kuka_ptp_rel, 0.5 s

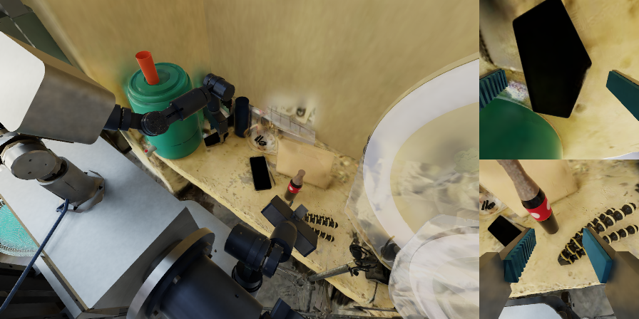R joints 93 -117 45 135 -46 -105 -159, 346 -285 752, 72 4 -69, -13 -97 -20, 46. L joints -140 -119 -119 41 -140 87 16, 518 224 606, -1 1 -100, -36 -93 0, 91. Camera 38 -279 1427, 43 33 -84, 60 -80 0

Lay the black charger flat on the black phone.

R: GRIP(45.2)
L: PTP_REL {A1 2.86, A2 1.99, A3 2.96, A4 -1.34, A5 -3.25, A6 -3.42, A7 1.07}
L: GRIP(91.7)
